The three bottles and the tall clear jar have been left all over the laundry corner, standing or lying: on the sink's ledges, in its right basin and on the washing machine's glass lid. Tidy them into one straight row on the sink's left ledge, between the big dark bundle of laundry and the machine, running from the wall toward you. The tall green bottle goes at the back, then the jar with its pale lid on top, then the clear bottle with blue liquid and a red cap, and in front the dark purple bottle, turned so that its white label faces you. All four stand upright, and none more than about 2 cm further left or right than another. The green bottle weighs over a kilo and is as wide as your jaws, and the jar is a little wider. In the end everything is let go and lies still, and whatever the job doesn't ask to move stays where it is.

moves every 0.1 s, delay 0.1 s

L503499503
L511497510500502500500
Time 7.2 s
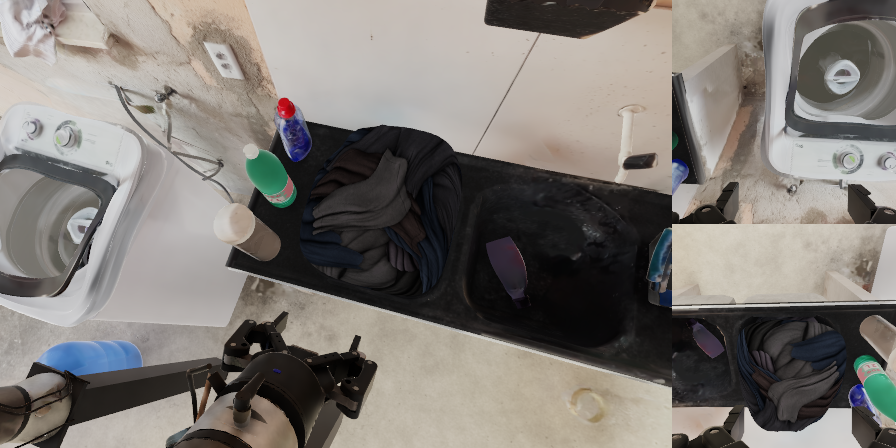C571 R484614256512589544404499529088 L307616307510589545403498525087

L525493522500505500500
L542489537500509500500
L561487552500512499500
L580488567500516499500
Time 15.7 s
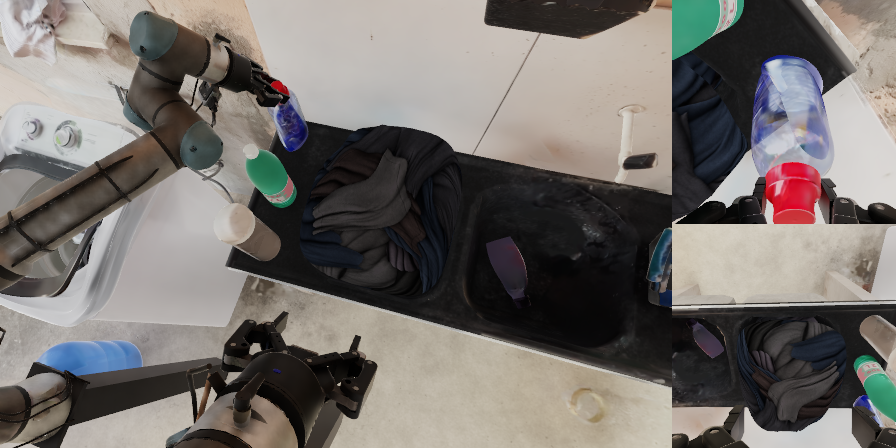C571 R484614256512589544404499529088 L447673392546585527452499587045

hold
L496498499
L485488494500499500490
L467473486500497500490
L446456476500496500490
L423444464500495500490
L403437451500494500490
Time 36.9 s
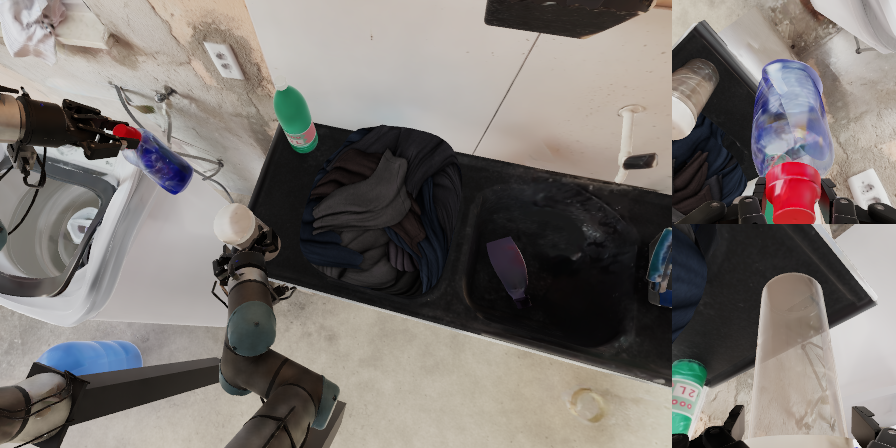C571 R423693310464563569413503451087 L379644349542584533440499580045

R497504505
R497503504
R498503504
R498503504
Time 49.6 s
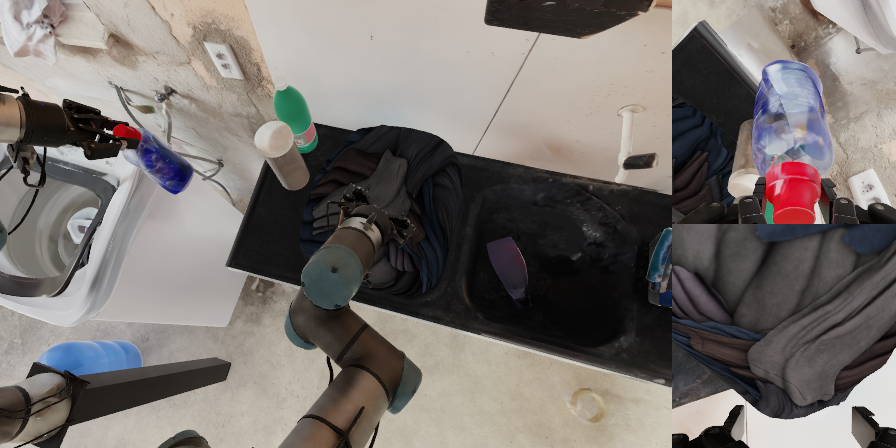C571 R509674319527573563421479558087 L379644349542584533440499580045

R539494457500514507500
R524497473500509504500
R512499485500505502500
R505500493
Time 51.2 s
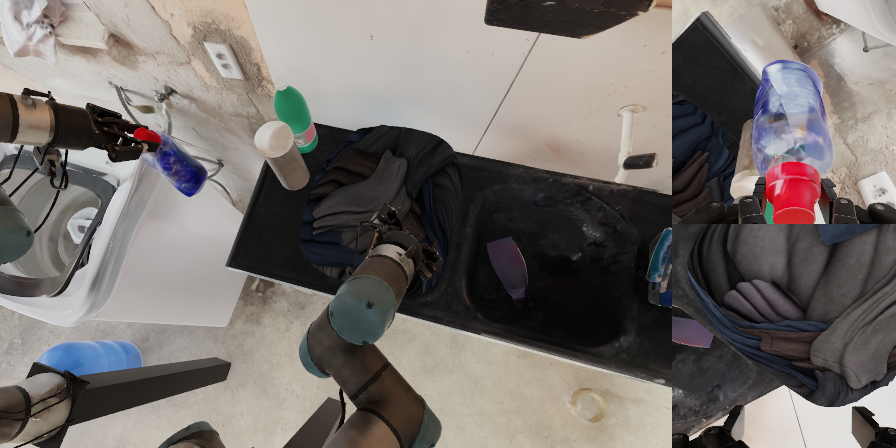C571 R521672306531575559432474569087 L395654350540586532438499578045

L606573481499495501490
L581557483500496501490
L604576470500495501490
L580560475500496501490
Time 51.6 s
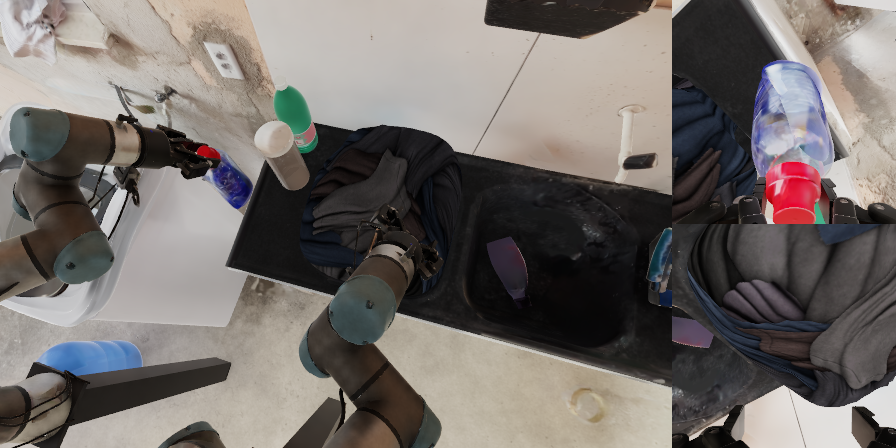C571 R521672306531575559432474569087 L417669346538586533435499576045

L574557473500497501490
L550539480
L532525487
L518514492
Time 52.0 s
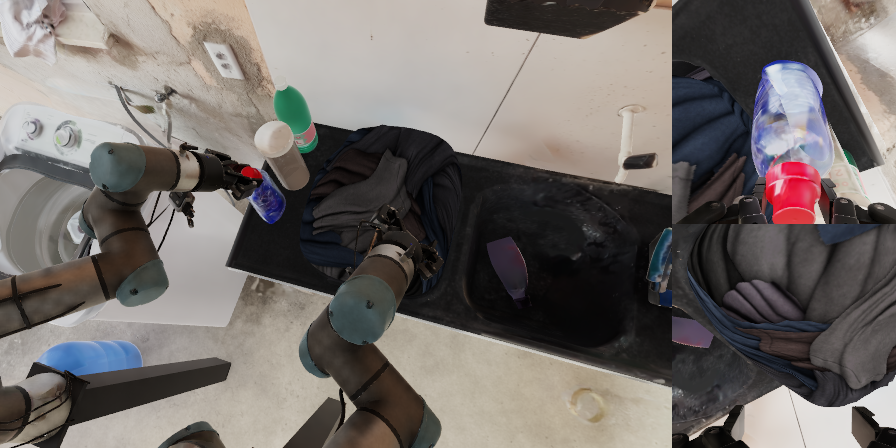C571 R521672306531575559432474569087 L432681341537587534433499575045

L509507496
L505503498
L503501500
L501500500
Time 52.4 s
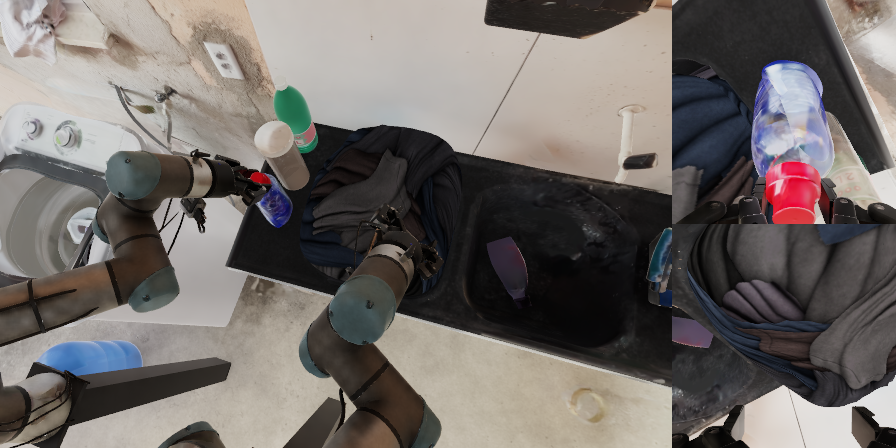C571 R521672306531575559432474569087 L436683339536587534433499574045

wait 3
L499501500
L499503500
L499504501
L499505500
L499506500
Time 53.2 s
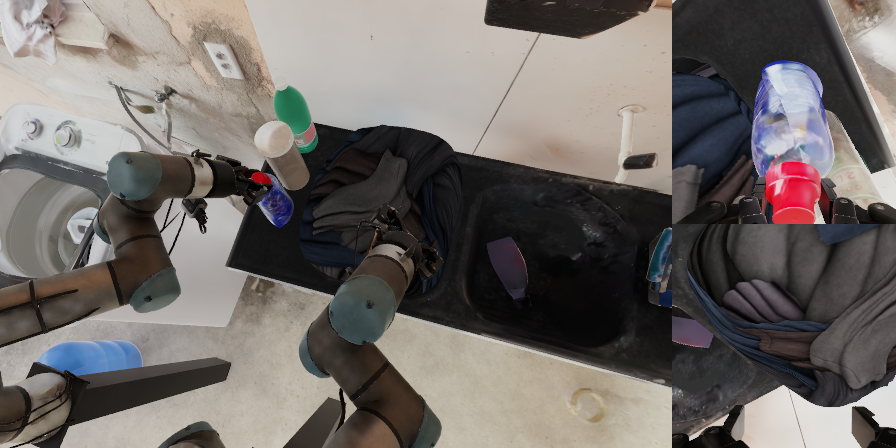C571 R521672306531575559432474569087 L436684339537586534433499574045

L499506500
L499506500
L499506500
L499506500
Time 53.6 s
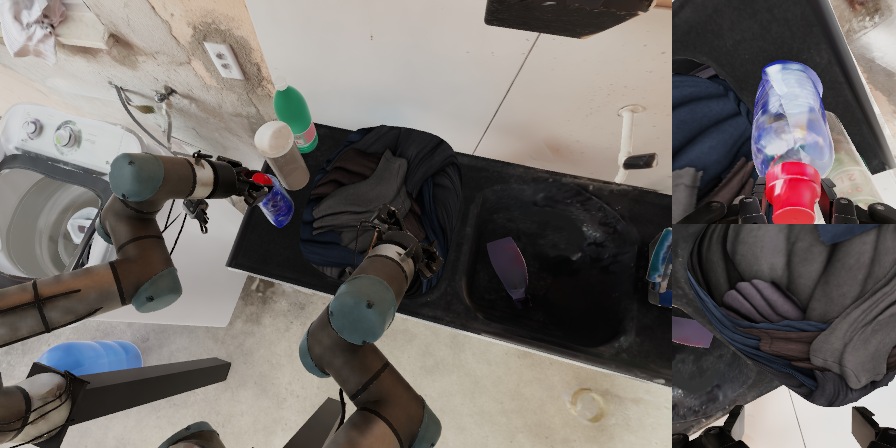C571 R521672306531575559432474569087 L436685339537586534433499574045

L499506500
L499506500
L499506500
L499506500
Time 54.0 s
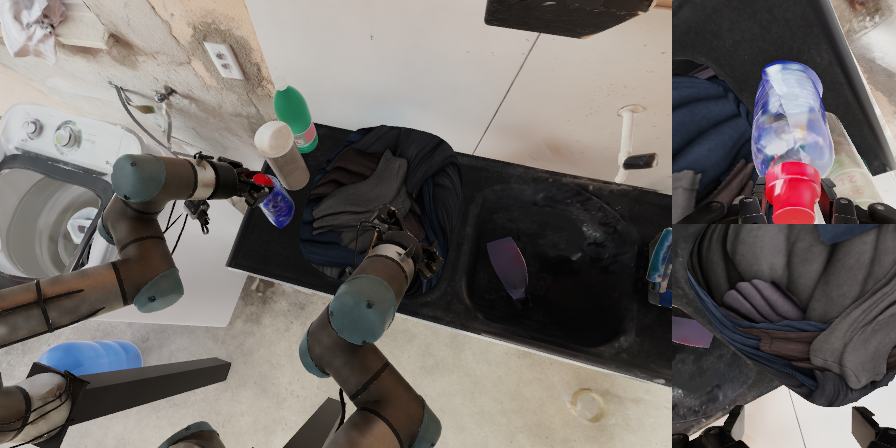C571 R521672306531575559432474569087 L436686339537586534433499574045

L499505500
L498504500
L498503500
L498503500
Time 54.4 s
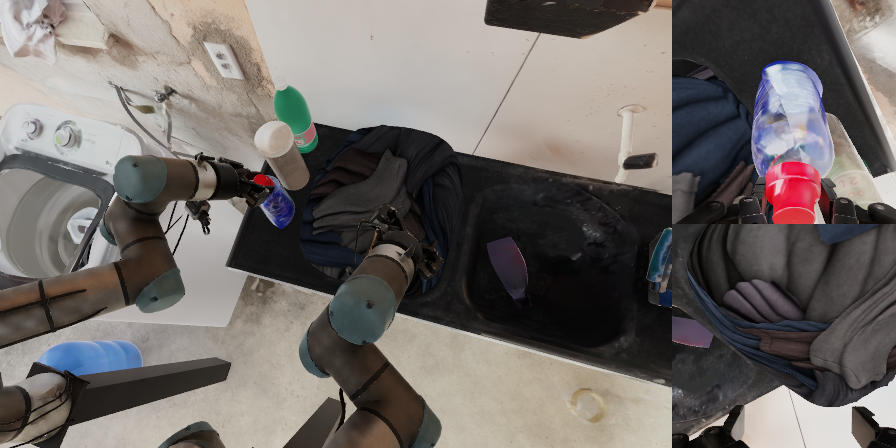C571 R521672306531575559432474569087 L436687339537586534433499574045

L499502500
hold
hold
L500500500500500500540
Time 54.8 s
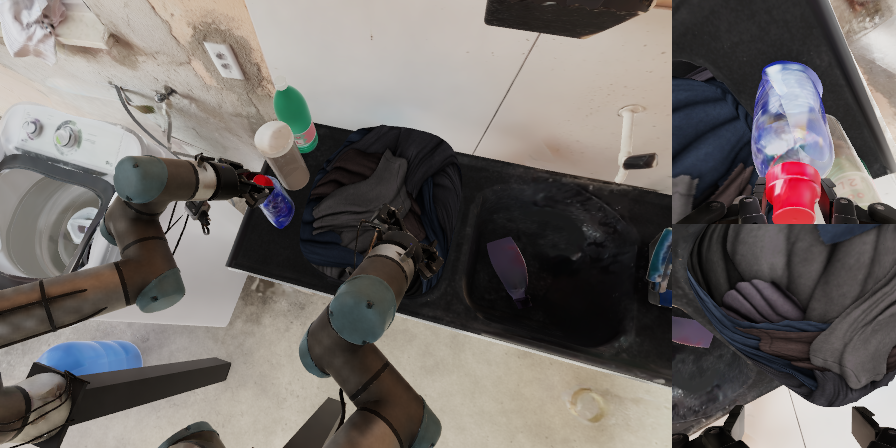C571 R521672306531575559432474569087 L436687340536587534433499574045

L500500500500500500540
L500499500500500500540
L500499500500500500540
L498494498500500500536
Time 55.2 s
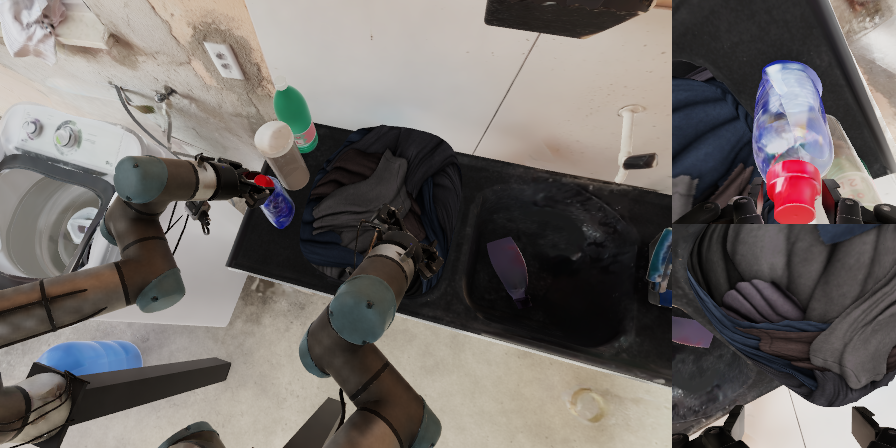C571 R521672306531575559432474569087 L436687340536587534433499574066

L496489496500500500521
L493484494500500500507
L492481492
L491480491
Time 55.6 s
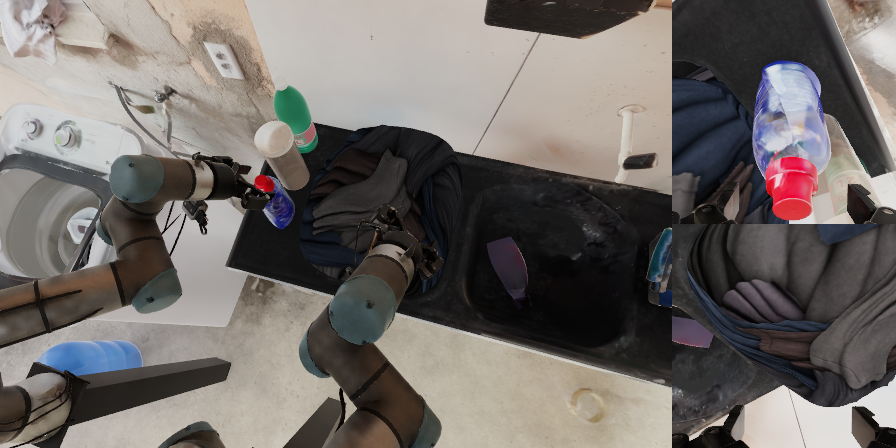C571 R521672306531575559432474569087 L435685339536587534433499574087

L493484493
L493484493
L493483493
L492481492
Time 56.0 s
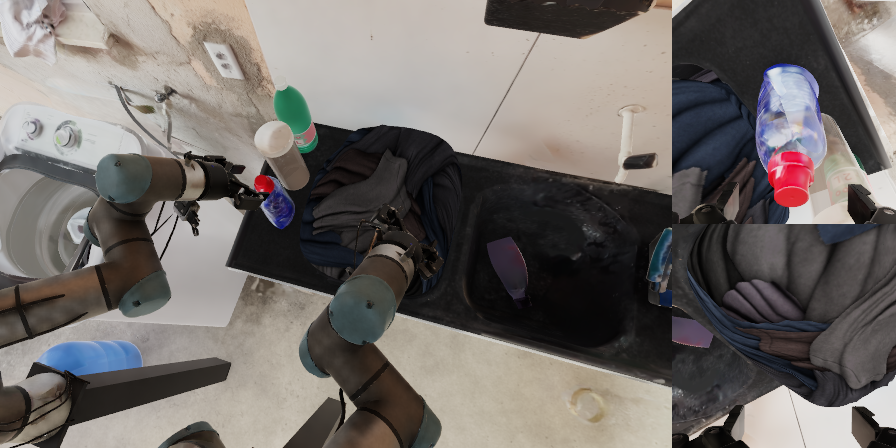C571 R521672306531575559432474569087 L433681337537587534433499574087

L491479491
L491479491
L493483493
L495489495
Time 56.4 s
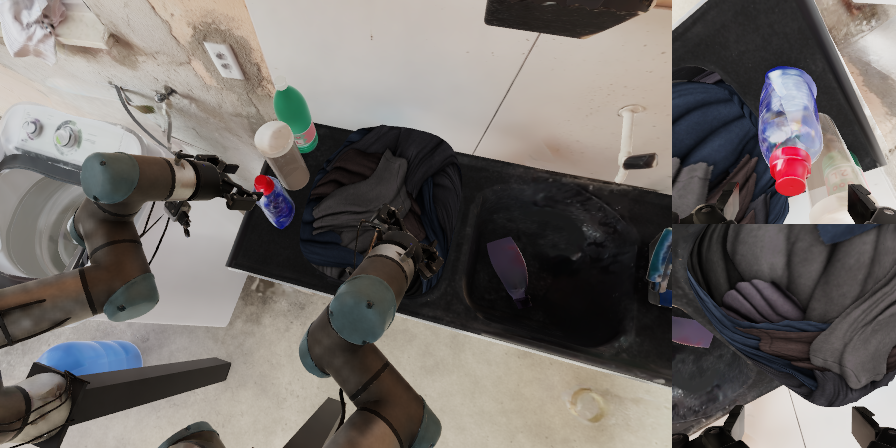C571 R521672306531575559432474569087 L431676335537587534433499574087

L497493497
L498497498
L499498499
hold
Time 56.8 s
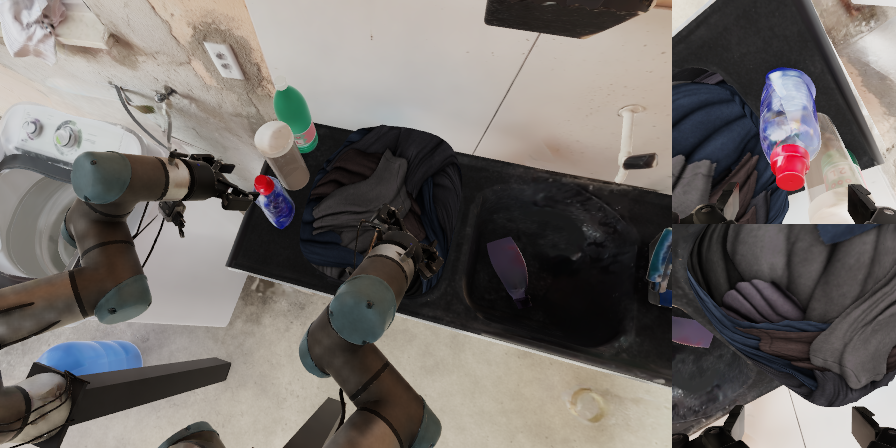C571 R521672306531575559432474569087 L430674335537587534433499574087

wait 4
L484492506
L442470518
L384444527499500500500
L391447525
L350432520
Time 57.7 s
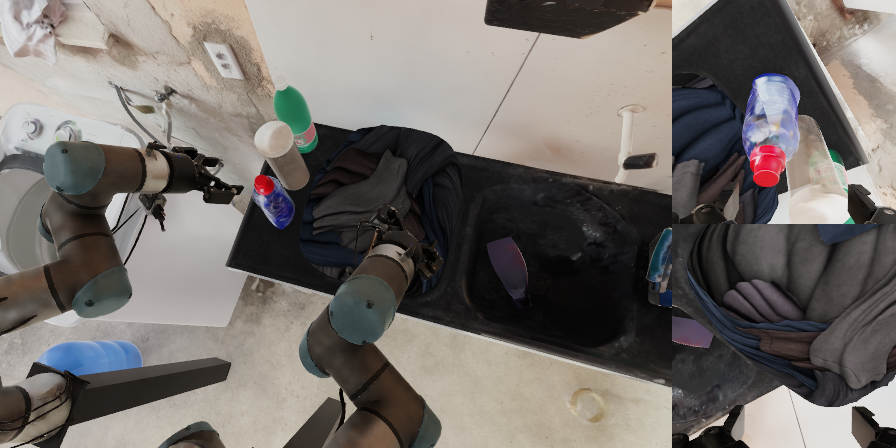C571 R521672306531575559432474569087 L418668338536587534433499574087

L383449511
L356443501
L391458497
L380457488
